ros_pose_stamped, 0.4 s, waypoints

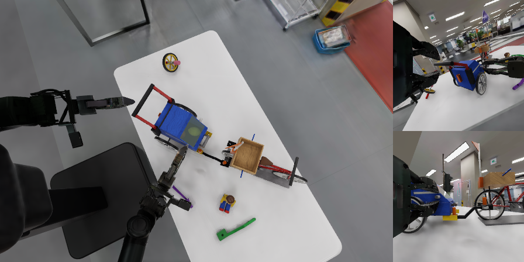R 455 -33 114, 80 61 0, -2 2 -100, 27. L 351 175 255, 91 -13 -39, -31 39 -87, 37. Camera 449 -166 899, 10 22 -97, 91 -42 0
right_pose: {position: {x: 0.4555, y: -0.0334, z: 0.1138}, orientation: {x: -0.629, y: 0.324, z: -0.304, w: 0.638}}
right_gripper: {position: 0.0269}
left_pose: {position: {x: 0.3512, y: 0.1749, z: 0.2552}, orientation: {x: -0.428, y: 0.714, z: -0.347, w: 0.432}}
left_gripper: {position: 0.0369}

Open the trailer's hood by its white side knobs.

right_pose: {position: {x: 0.4598, y: -0.0385, z: 0.1284}, orientation: {x: -0.636, y: 0.302, z: -0.320, w: 0.634}}
right_gripper: {position: 0.0144}
left_pose: {position: {x: 0.3520, y: 0.1741, z: 0.2567}, orientation: {x: -0.428, y: 0.713, z: -0.350, w: 0.431}}
left_gripper: {position: 0.0378}
